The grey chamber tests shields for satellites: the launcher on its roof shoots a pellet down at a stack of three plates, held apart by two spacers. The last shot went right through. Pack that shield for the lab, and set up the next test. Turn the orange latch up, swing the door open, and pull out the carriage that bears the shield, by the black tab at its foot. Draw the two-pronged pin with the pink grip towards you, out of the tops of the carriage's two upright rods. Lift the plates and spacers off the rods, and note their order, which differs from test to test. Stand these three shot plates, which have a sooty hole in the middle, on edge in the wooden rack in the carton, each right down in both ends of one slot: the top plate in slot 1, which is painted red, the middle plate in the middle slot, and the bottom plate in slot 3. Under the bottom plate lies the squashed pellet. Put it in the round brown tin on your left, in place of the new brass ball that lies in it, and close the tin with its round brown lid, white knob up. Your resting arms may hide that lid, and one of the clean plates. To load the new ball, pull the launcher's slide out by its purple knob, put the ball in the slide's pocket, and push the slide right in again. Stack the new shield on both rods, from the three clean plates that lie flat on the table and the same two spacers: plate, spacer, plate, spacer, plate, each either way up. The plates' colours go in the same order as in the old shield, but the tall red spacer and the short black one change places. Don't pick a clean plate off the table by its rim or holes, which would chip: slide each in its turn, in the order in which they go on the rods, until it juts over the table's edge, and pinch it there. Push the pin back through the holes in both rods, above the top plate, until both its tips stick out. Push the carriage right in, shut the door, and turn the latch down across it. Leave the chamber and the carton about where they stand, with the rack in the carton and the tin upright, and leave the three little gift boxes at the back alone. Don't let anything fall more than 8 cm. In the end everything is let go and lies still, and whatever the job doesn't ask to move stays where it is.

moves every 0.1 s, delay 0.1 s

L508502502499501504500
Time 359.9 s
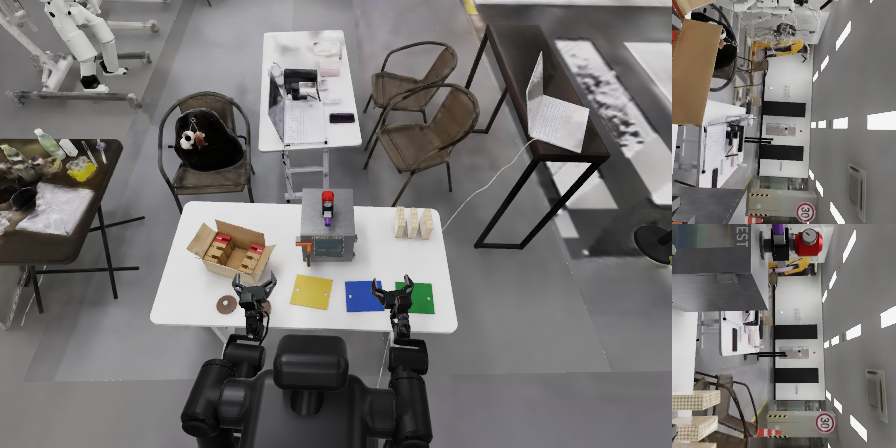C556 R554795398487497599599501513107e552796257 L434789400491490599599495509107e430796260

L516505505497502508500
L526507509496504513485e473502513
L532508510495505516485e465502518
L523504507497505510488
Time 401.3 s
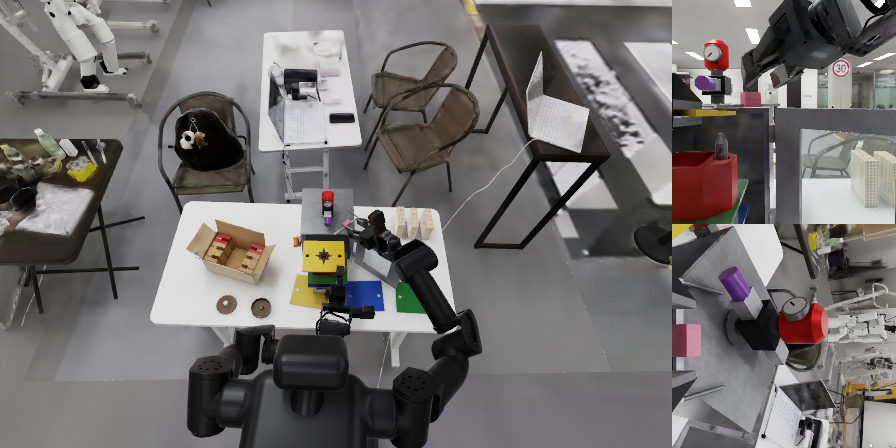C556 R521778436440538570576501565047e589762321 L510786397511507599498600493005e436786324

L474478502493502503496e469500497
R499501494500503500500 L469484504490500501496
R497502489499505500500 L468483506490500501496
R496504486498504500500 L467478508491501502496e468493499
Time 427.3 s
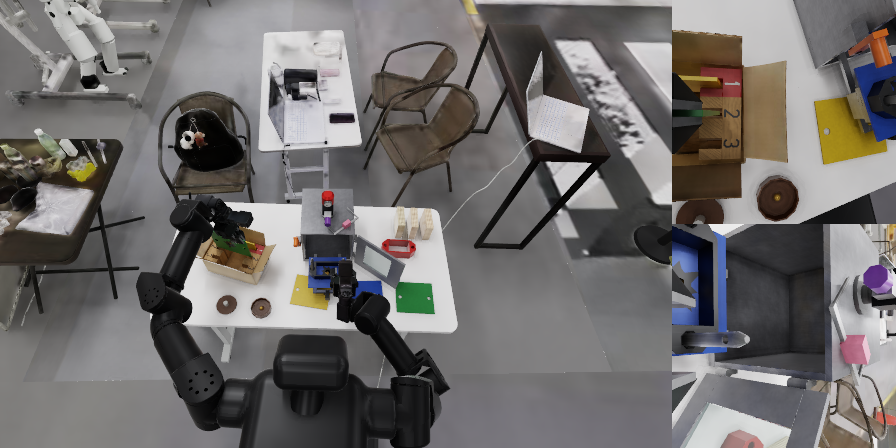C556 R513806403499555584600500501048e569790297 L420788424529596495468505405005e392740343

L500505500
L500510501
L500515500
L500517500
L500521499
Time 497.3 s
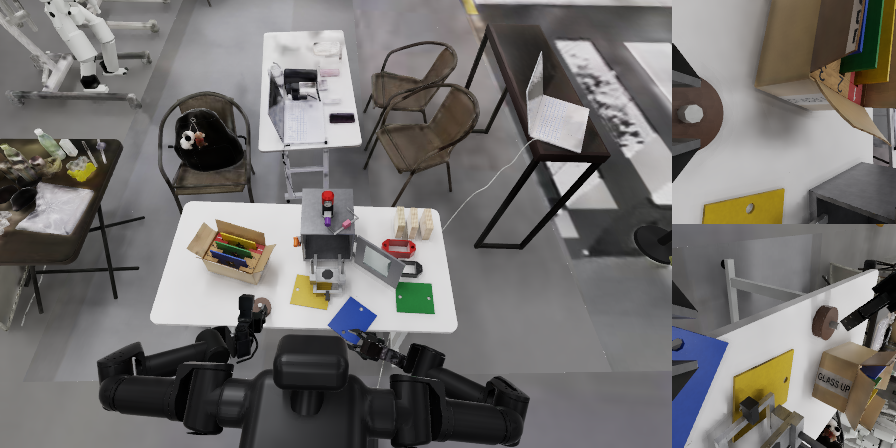C556 R519830348427547549536466587032e613755275 L434827376505565576600500493039e364753296

R513504492514491500500
R513504493514491500500
R512505495515491500495
R511505496515492500495
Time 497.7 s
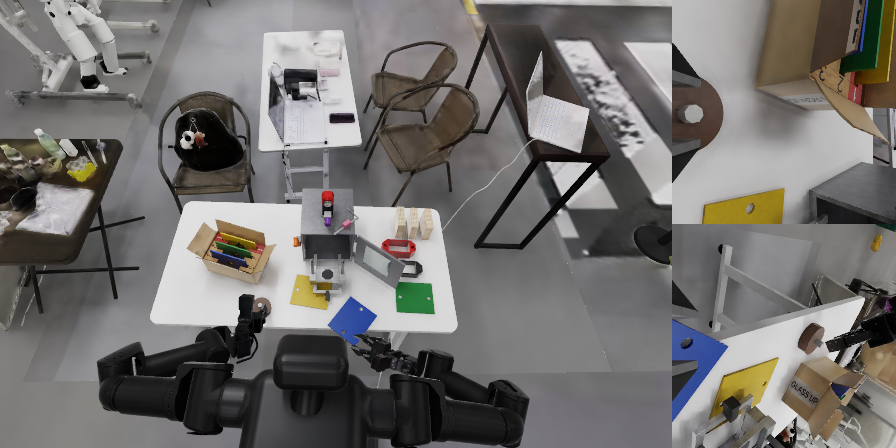C556 R523831345420536547524447581031e612756274 L434827376505565576600500493039e364753296

R511505498515492500500
R511505498516492500500
R511505501516492500500
R510506501515492500500
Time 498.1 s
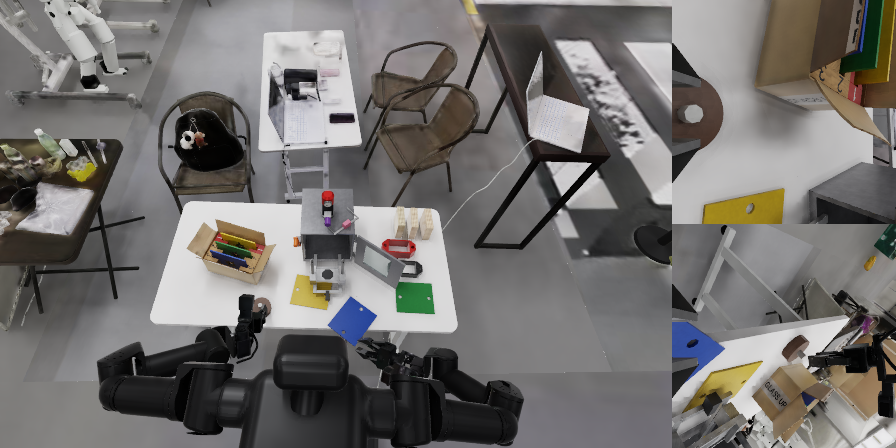C556 R527833342414526543513429569028e610760276 L434827376505565576600500493039e364753296

R509506504516493501500e489517505
R509507504516493501500e488518507
R509508505516493501500
R508508506516493501500
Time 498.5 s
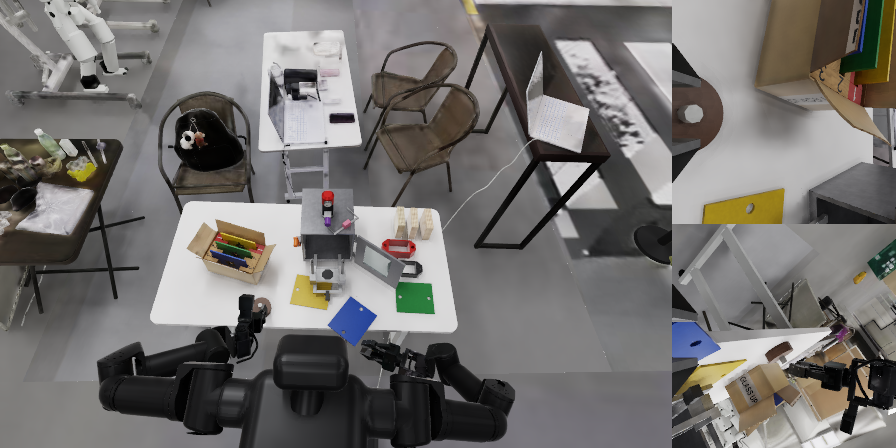C556 R531836341409517537506414551028e606766279 L434827376505565576600500493039e364753296

R506507509517493501500
R505508509517493501500
R502507510516493501500
R500507509515494500500
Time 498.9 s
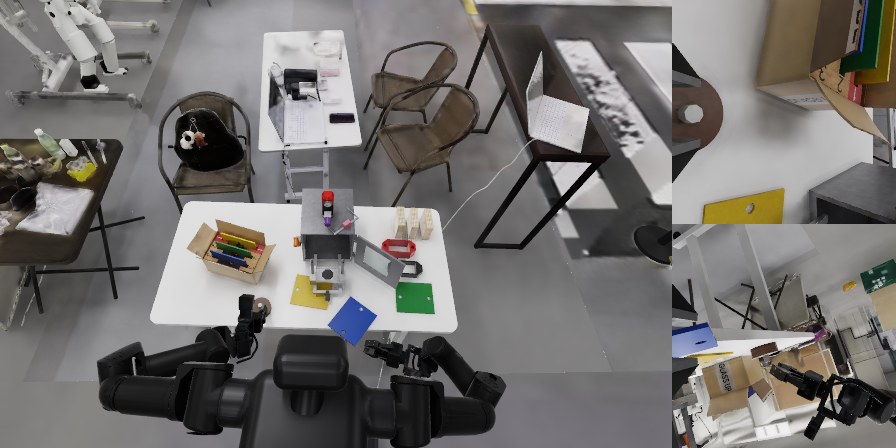C556 R534840343405508530501404529028e601771285 L434827376505565576600500493039e364753296

R499504507510496500500
R498503505507497501500
R497503506509496501500
R496503507510496501500
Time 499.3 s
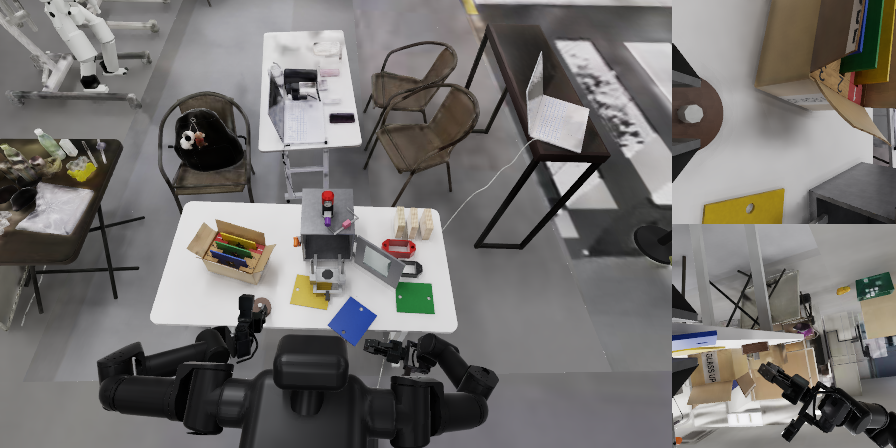C556 R534842345403504524500401514028e598774290 L434827376505565576600500493039e364753296

R497501506507498501500
R496502504506498500500
R496502504507496500500
R496500504504498501500
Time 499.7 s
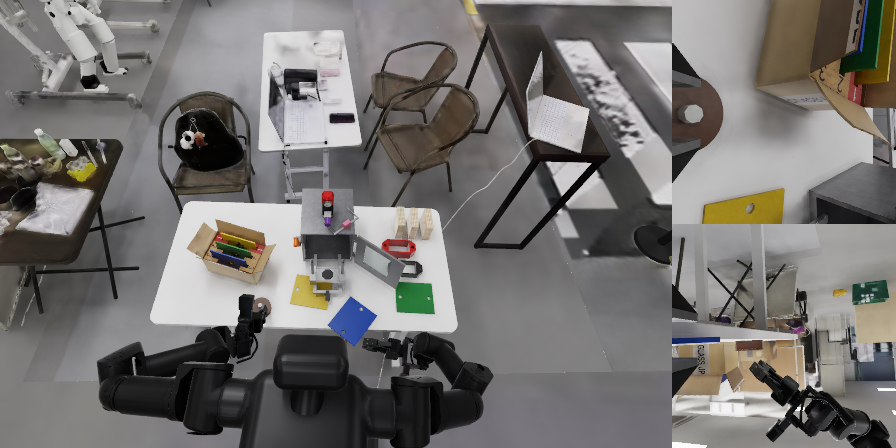C556 R533843347402501520499400503028e596775292 L434827376505565576600500493039e364753296

R498499503
hold
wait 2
R494500502501499500500
R488499503
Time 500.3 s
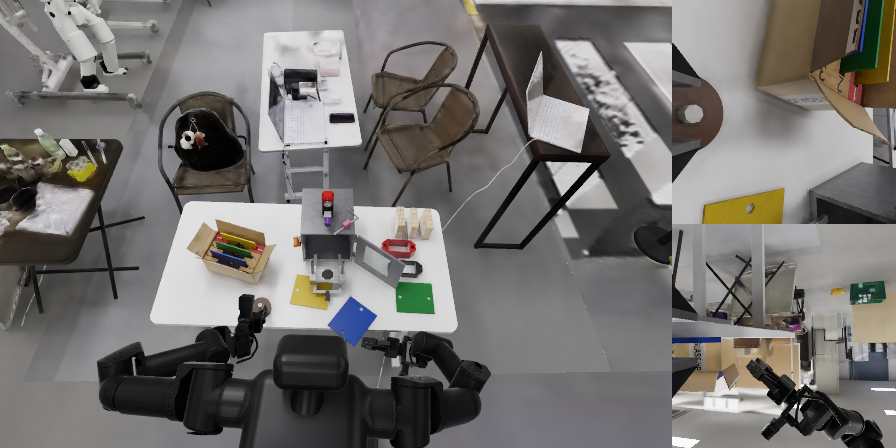C556 R532843347402500518500400500028e594776294 L434827376505565576600500493039e364753296

R485498505
R486498506
R486498507
R486498506
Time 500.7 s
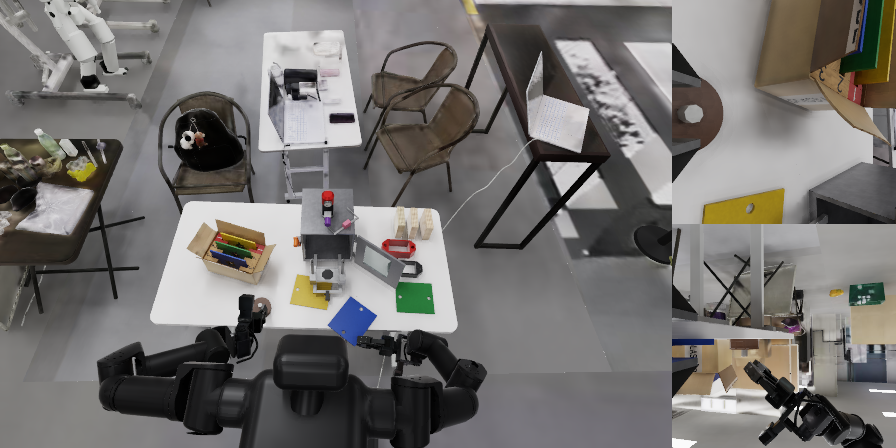C556 R526844349402501518499400500028e593777295 L434827376505565576600500493039e364753296

R492498504500500501472
R497498502500499501472
R500499501500500500484
hold
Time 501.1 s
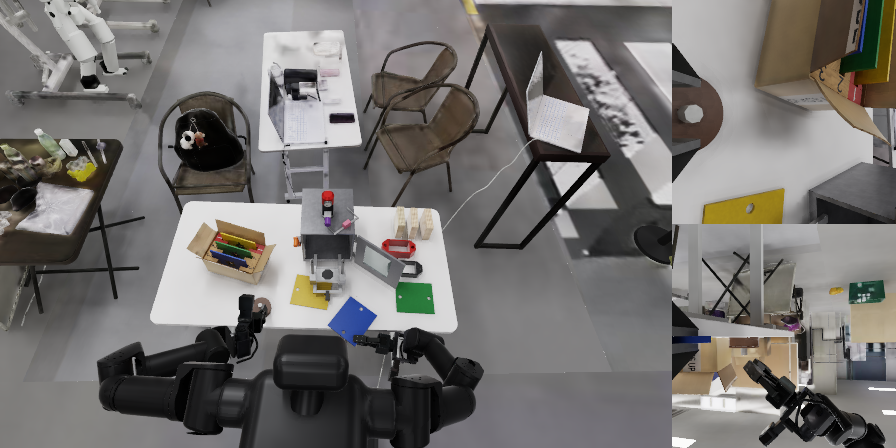C556 R524843350402500518500400500005e591778296 L434827376505565576600500493039e364753296

hold
hold
R500492500
R500485500
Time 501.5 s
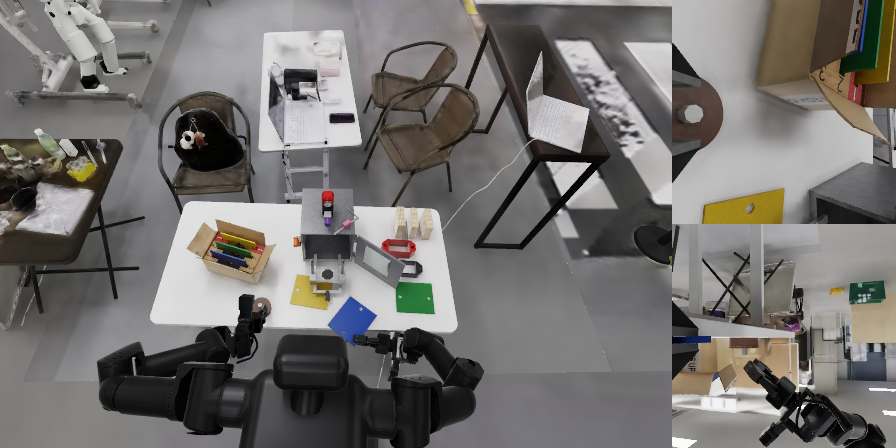C556 R523843350402500518500400500005e592777295 L434827376505565576600500493039e364753296

R501481500
R500481500
R500488500
R499496500
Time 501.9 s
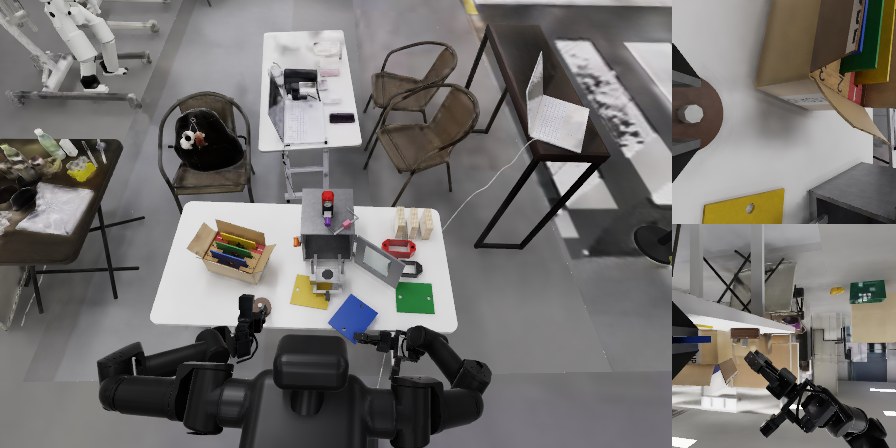C556 R524836351402500518499400500005e596775293 L434827376505565576600500493039e364753296

R499499499
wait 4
R495489503500503500496
R490479506501506500496
R485466509503510501496
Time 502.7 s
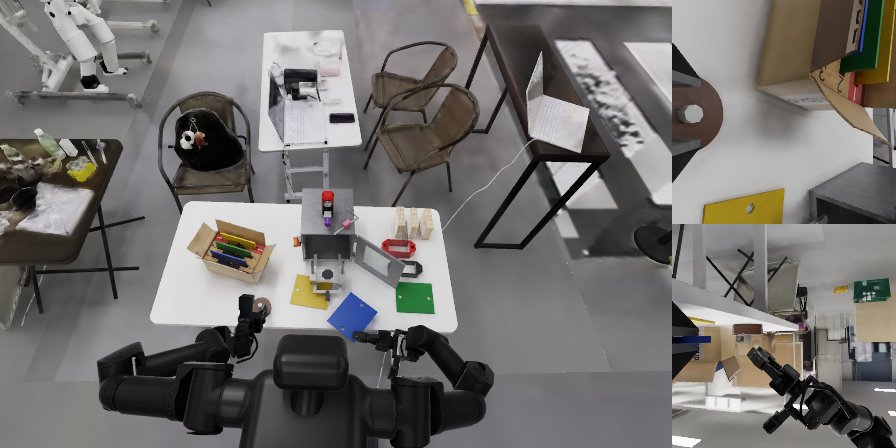C556 R522833352402501521499400500005e598773290 L434827376505565576600500493039e364753296

R480458511503513501496
R478454510503513501496
R477453509503513501496
R476453511503514501496
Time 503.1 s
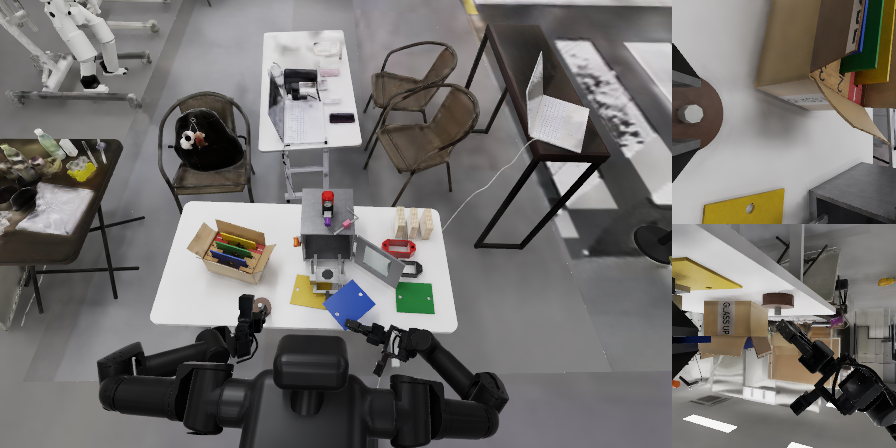C556 R515816358408499540499400496005e604769281 L434827376505565576600500493039e364753296

R476453512503514501496
R474455516503514502496
R473458520502514502496
R474467522501512502496
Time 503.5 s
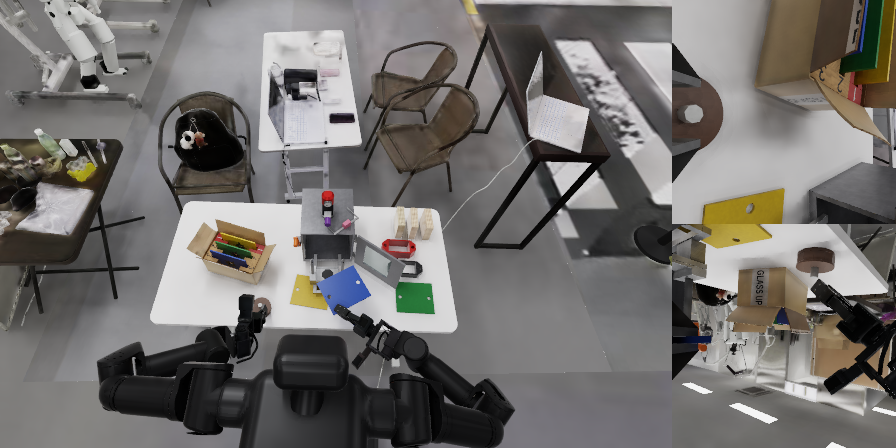C556 R505798366419498559497400493005e604769275 L434827376505565576600500493039e364753296

R477476523501510502496
R479480525500510502496
R480484527499510502496e468528504
R480488529499510502496e465528507
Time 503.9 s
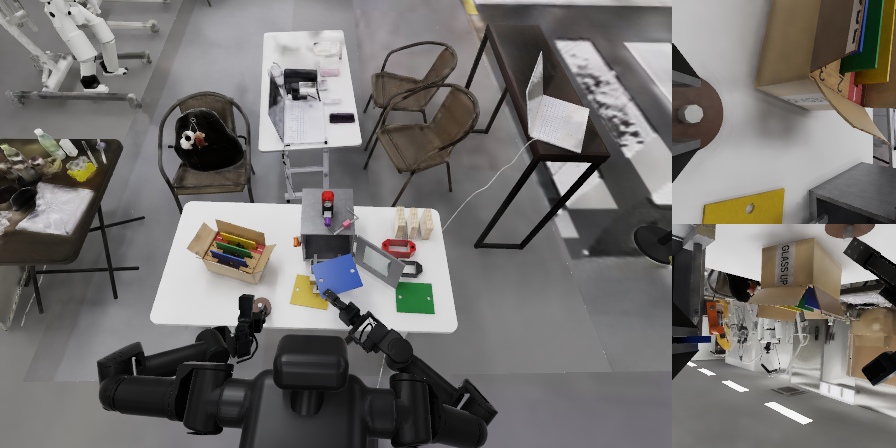C556 R496790376430498571497400494005e595779275 L434827376505565576600500493039e364753296

R482491531499511502496
R488494518500506502496
R490498515499505502496
R491502519498507500496
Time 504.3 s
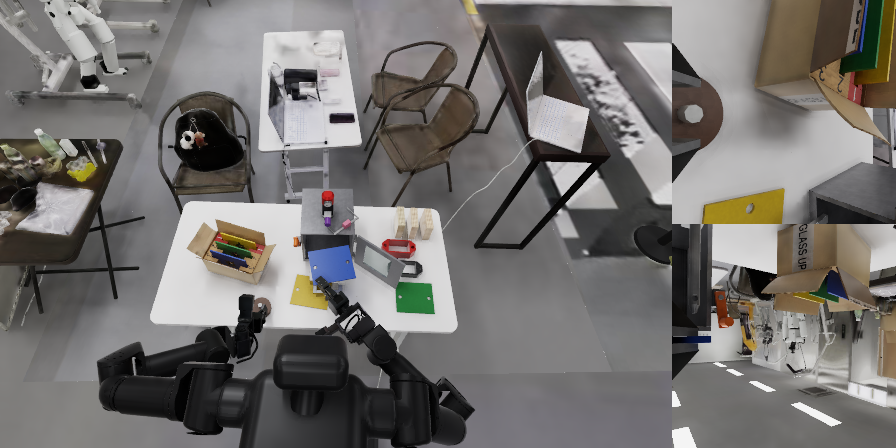C556 R491787386439498579499400496005e583787279 L434827376505565576600500493039e364753296

R488500518499506501496
R491500515499505501496
R493501512499505501496
R495500508500503501496
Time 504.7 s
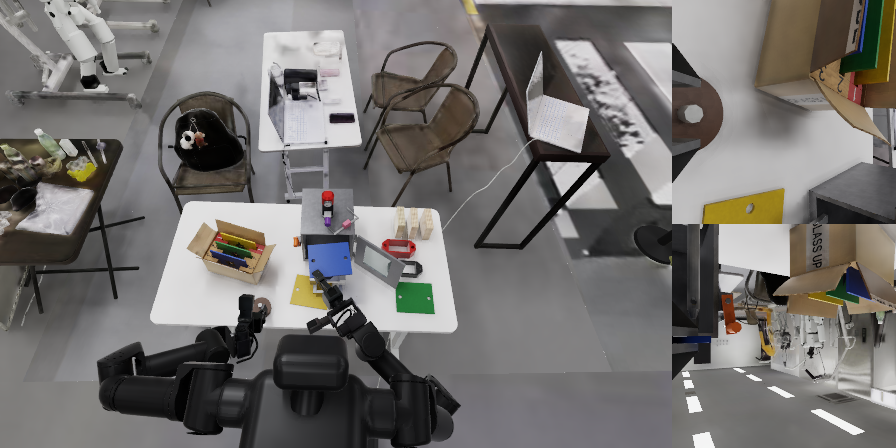C556 R488788393446499584499400499005e575791282 L434827376505565576600500493039e364753296

R495502506500503500496
R497503507499503500496
R496503505499503501496
R498503506499503500496
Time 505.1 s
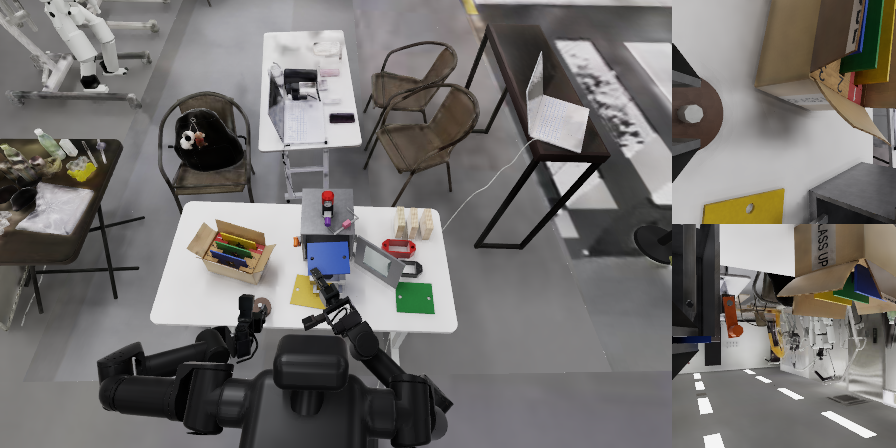C556 R486790396450500586500400500005e571793283 L434827376505565576600500493039e364753296

R496503505499503500496
R497502505
R497500502
hold
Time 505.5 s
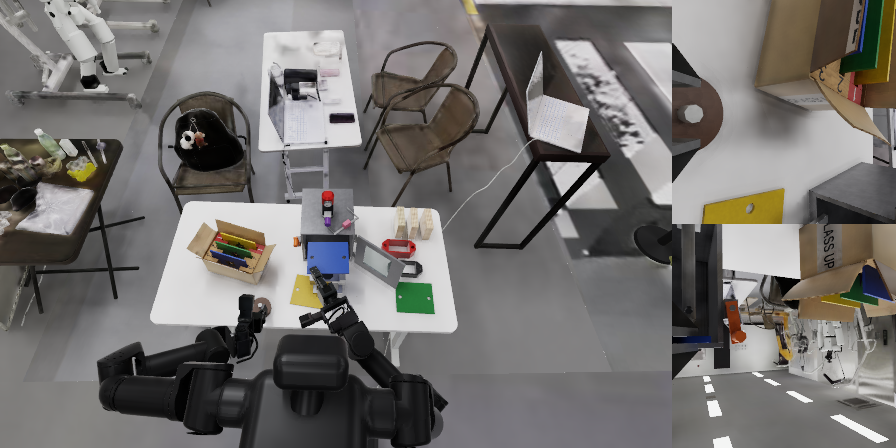C556 R486791397453501588500400501005e568794283 L434827376505565576600500493039e364753296

hold
hold
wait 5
R500505500
R500510499
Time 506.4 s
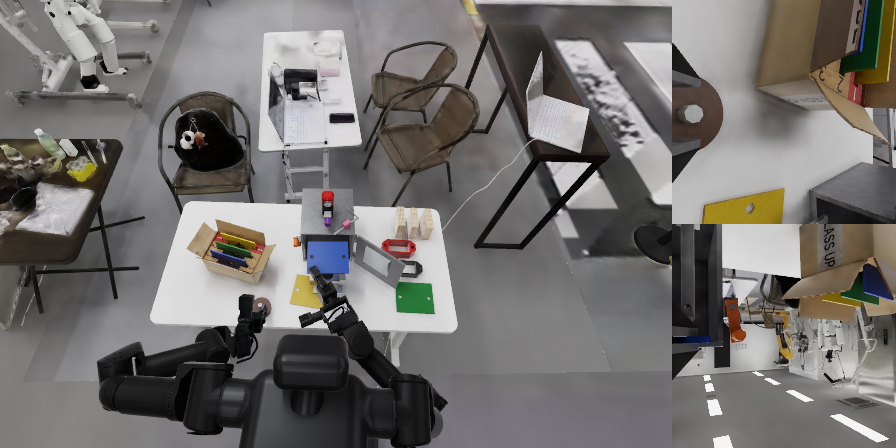C556 R485791398453500588500400500005e567794283 L434827376505565576600500493039e364753296

R499515499
R499516499
R499520499
R500524499
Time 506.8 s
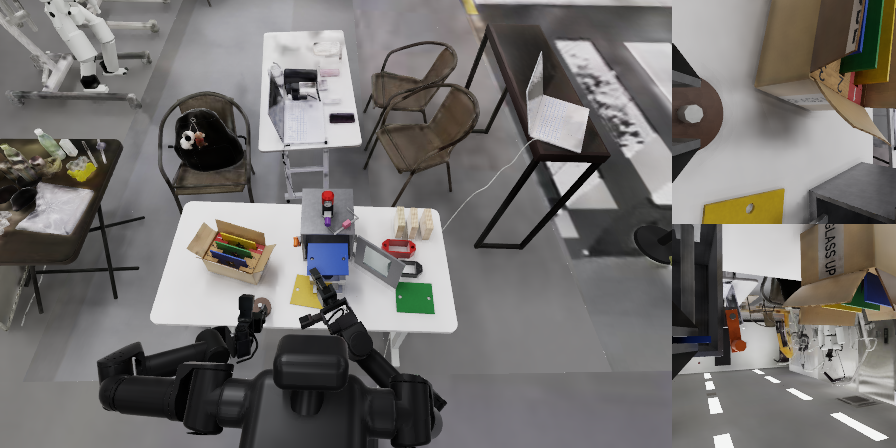C556 R485795398453499588500400499005e567794283 L434827376505565576600500493039e364753296

R500532499
R500532499
R500532499
R500529498
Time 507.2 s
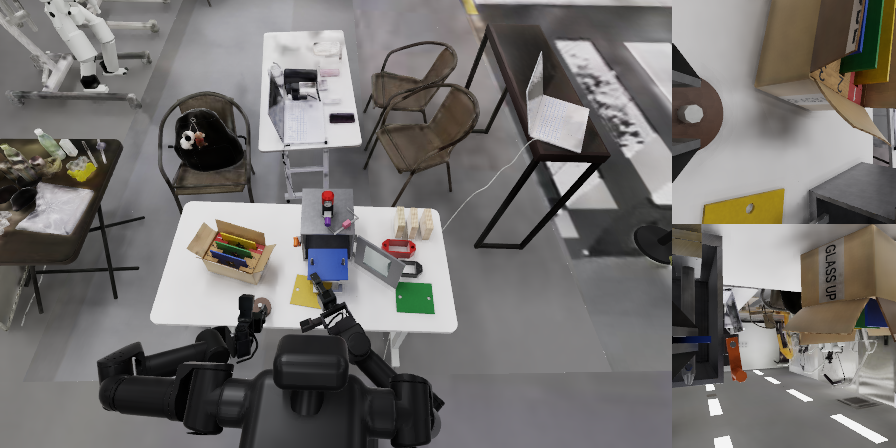C556 R485806398453500588500400500005e565795283 L434827376505565576600500493039e364753296

R500521499
R500517499
R500516499
R499515499
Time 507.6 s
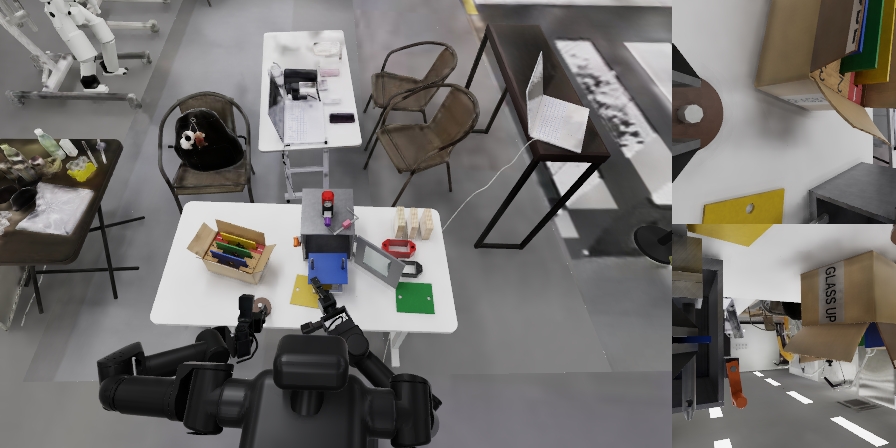C556 R485814398453500588500400500005e564795283 L434827376505565576600500493039e364753296

R499512500
R500509500e502499506
R500508500e503498506
R500508500
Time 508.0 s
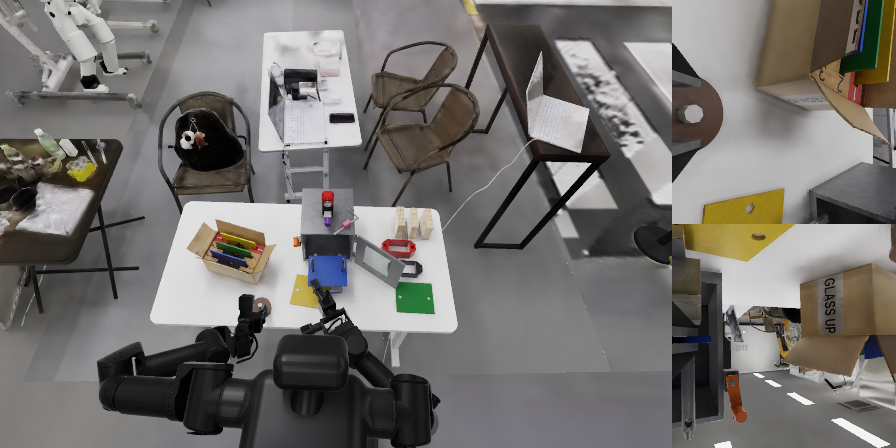C556 R485819397453500588500400500005e563795284 L434827376505565576600500493039e364753296

R500509500
R500507500
R500504499
hold
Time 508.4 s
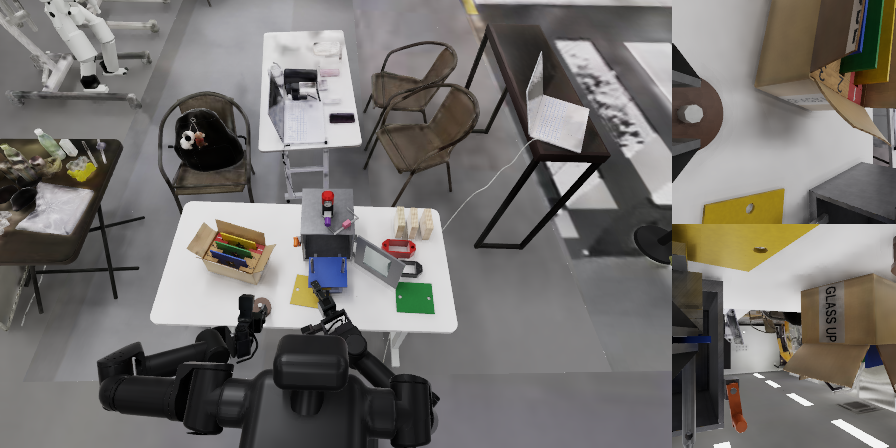C556 R485821398453500588500400500005e563795285 L434827376505565576600500493039e364753296

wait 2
R499501499500500500514
R500501500500500500512
R500501500500500500509
hold
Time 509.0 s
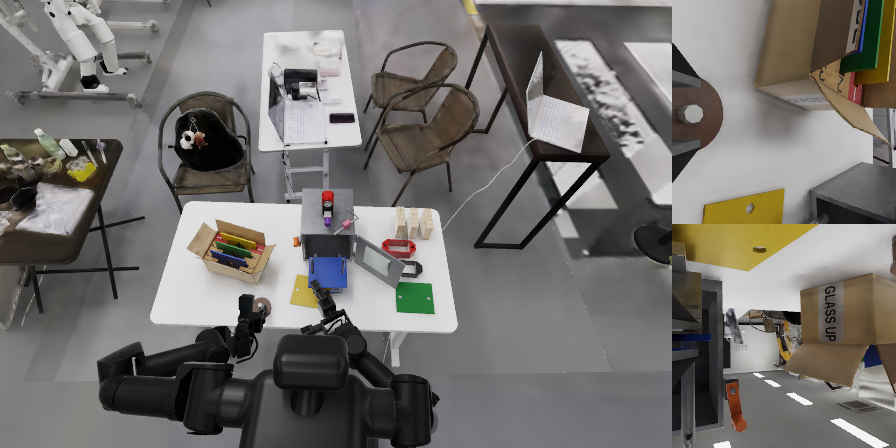C556 R485821397453500588500400500014e563795285 L434827376505565576600500493039e364753296

hold
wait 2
R503500488
R506500477
R513502473497502504500
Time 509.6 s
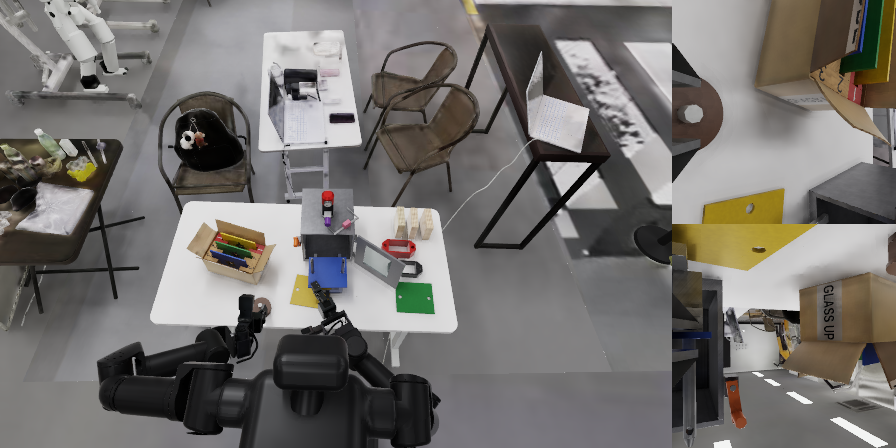C556 R486821395453500588500400500015e564795282 L434827376505565576600500493039e364753296

R516501475494505508500
R526501482493507510500
R533500488492507512500
R529500494494506508500
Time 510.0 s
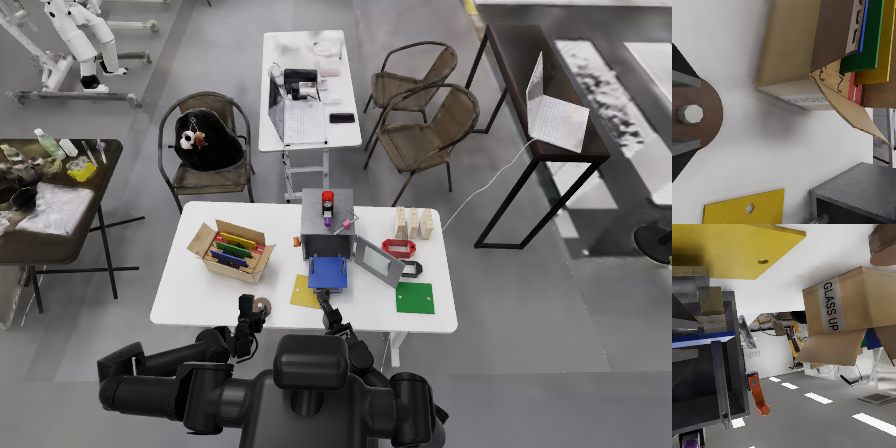C556 R494821386459501591514401508015e568794272 L434827376505565576600500493039e364753296

R528499496495505507506
R534500498494505509506
R538500499495506509500
R537499500495506508506
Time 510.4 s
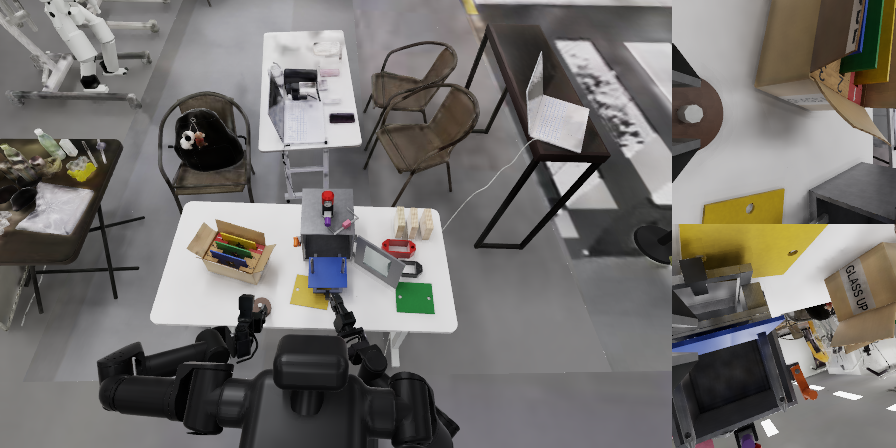C556 R507821384466504594528405514020e573792266 L434827376505565576600500493040e364753296

R537499501494505508506
R538499502494505508500
R526499501497504505500
R525500501497504505505
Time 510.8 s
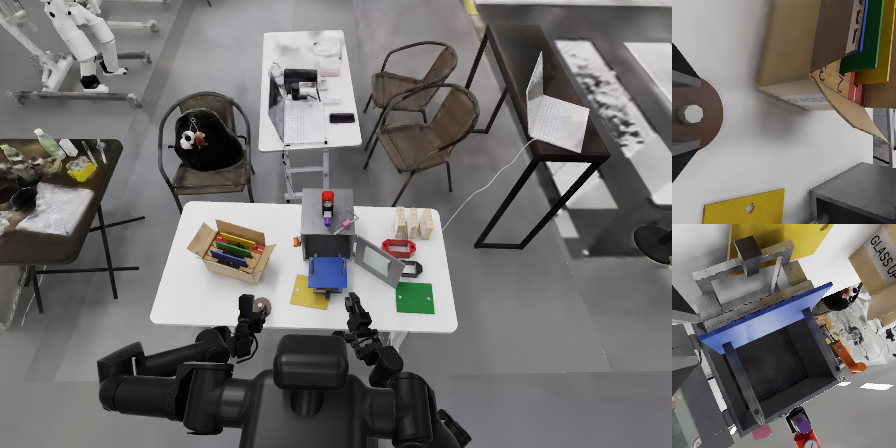C556 R521821384472507596540410519025e579789261 L434827376505565576600500493040e364753296

R532500502495504507505
R539499503494505507500
R526499502497504505500
R524499502497504505505
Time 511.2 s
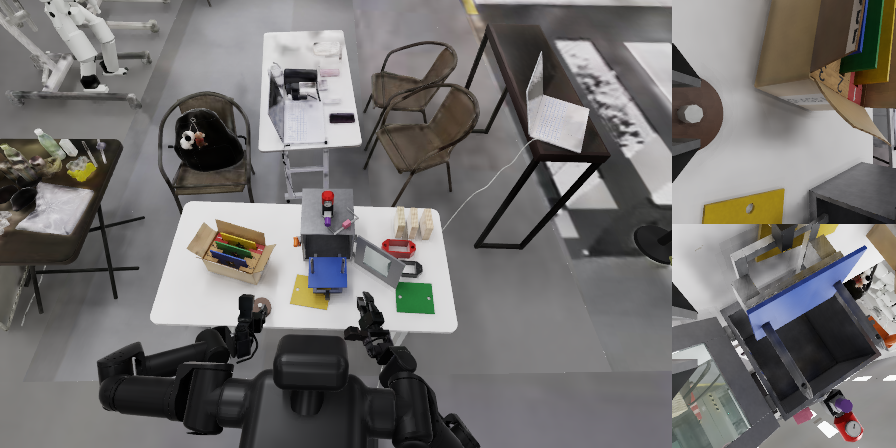C556 R533821385477511597551416521030e582786258 L434827376505565576600500493040e364753296

R531501503495505508505
R538499504494505508500
R526499502496503505500
R526498504497504505505
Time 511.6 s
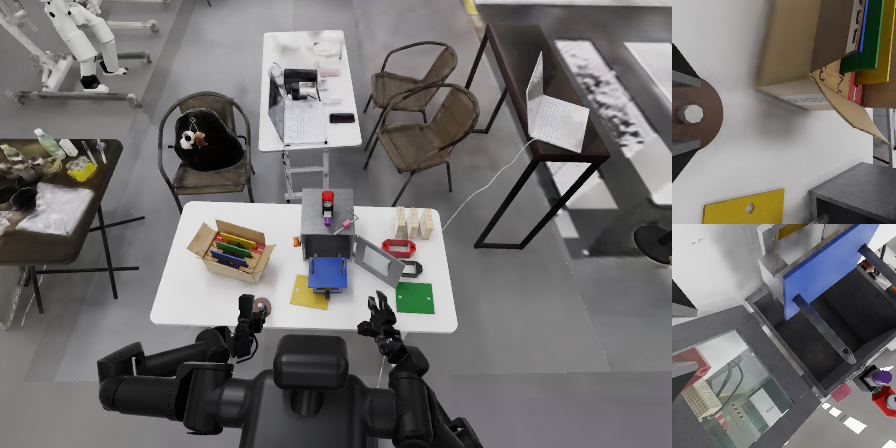C556 R545821386482515597561424523034e585784256 L434827376505565576600500493040e364753296

R531500505495505508505
R537500507495506508500
R525500505496504504500
R525500506496504505505
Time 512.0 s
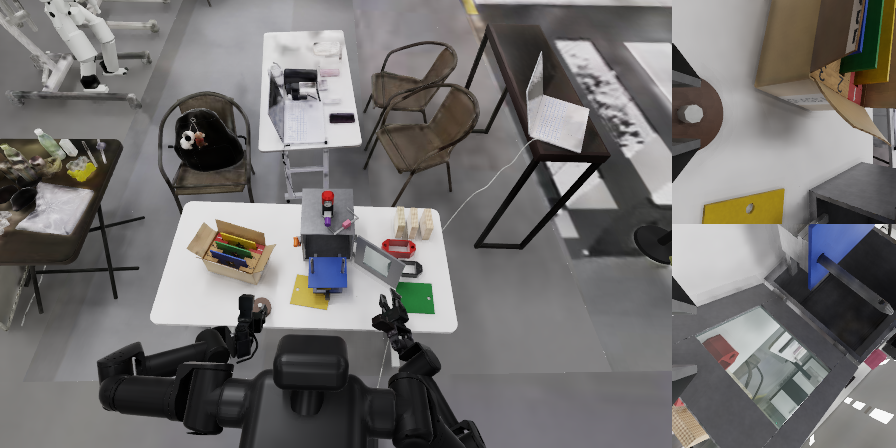C556 R557821388487520597570433523038e587782255 L434827376505565576600500493040e364753296

R531500509495505508505
R537499512495506508500
R523499508497504505500
R521498511497504505505
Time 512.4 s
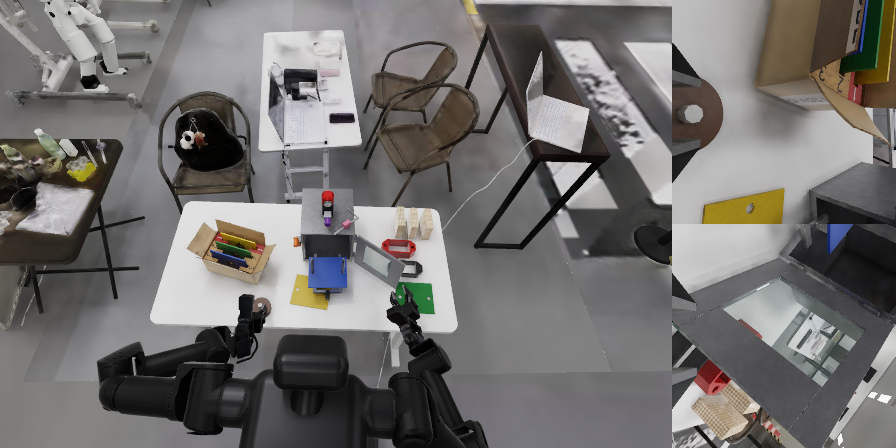C556 R568821391490525596579443522042e588782256 L434827376505565576600500493040e364753296

R526501516494505508505
R532498519495507508500
R528497523495507509500
R525498527494507510500
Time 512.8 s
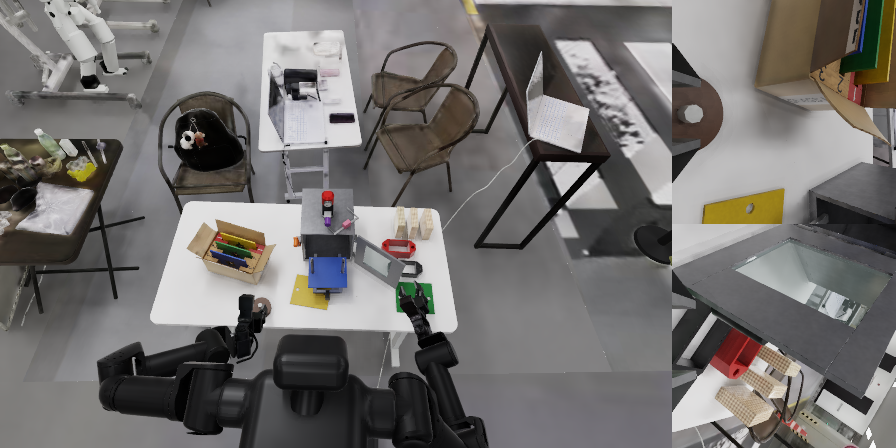C556 R578822396494531595587454520047e587783260 L434827376505565576600500493040e364753296

R522495526495507509500
R517496529496507508500
R513498533495507509500
R509497533495506509500
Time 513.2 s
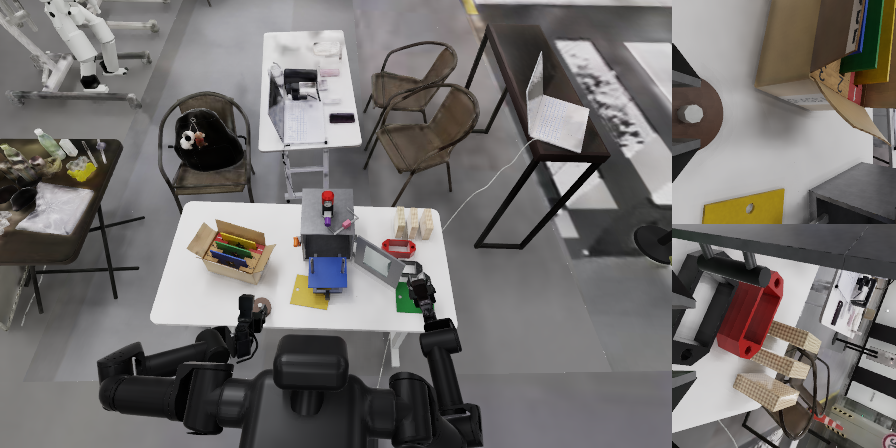C556 R587822407499539592594469514047e585786271 L434827376505565576600500493040e364753296

R506496534496506509500
R503499536495507509500
R501498537495507509500
R499498534496506509500
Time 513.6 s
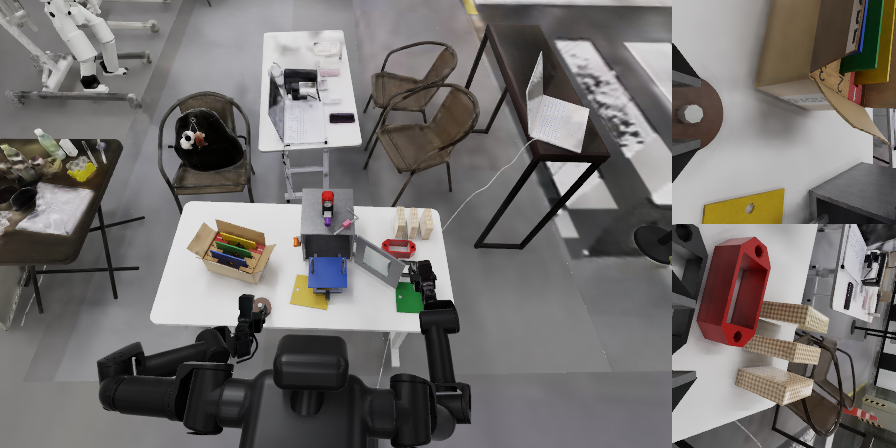C556 R590823420502546589598483507047e581787286 L434827376505565576600500493040e364753296

R498500529497506507500
R498501523497505506500
R497501519497504505500
R499500515498503504500
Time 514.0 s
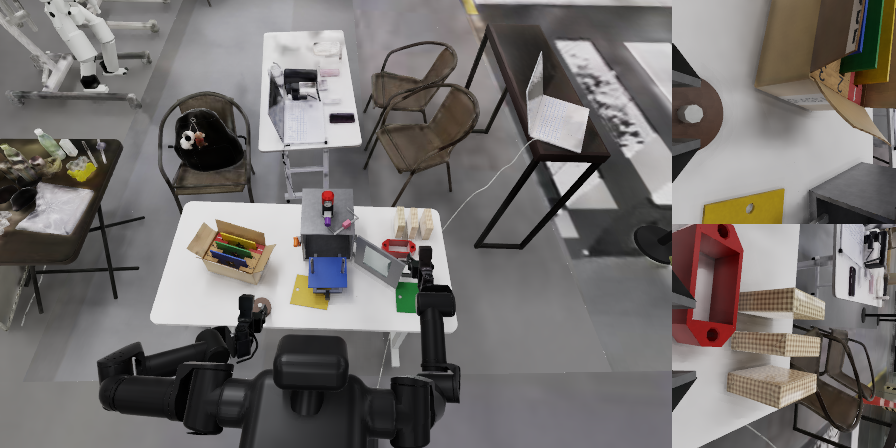C556 R589823431504551586600493499047e577786299 L434827376505565576600500493040e364753296

R499499508
R499501506499501502500
R499503507498502502500
R499501508498502502500
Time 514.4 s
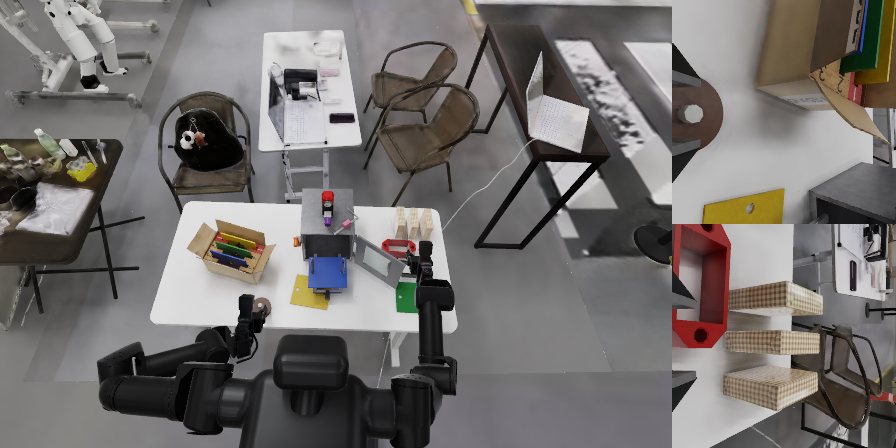C556 R589824435505552585600497497047e575785304 L434827376505565576600500493040e364753296

R499500507499502502500
R499501507499502502500
R498502507499502503500
R499500505
